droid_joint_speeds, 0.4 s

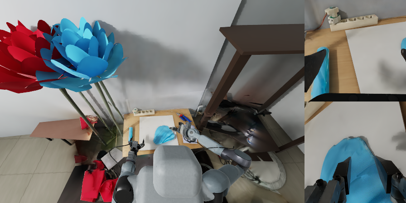R joints -16 37 -44 95 119 -17 19, 554 -106 50, 50 53 -69, 3 -80 -60, 35. L joints 102 -74 -33 -129 -13 14 1, 414 218 141, 95 -13 -29, -15 -99 -2, 101. Camera -70 75 1249, 64 1 -77, 1 -100 -1

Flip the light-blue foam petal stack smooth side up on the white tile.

[0.05, 0.04, -0.02, -0.39, -0.43, -0.36, -0.80, 0.64, 0.00, 0.00, 0.00, 0.00, 0.00, 0.00, 0.00, 0.00]
